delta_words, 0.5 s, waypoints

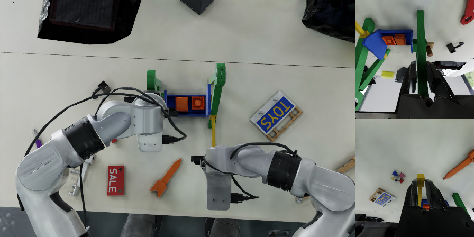R 84 777 74, 1 100 3, -100 1 1, 14. L -54 708 211, 1 89 45, -100 0 2, 16. Camera 834, 0 97 24, 100 0 0

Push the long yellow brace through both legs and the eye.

R left 1 up 1 away 15 tipaway 0 close 14 L right 0 close 16
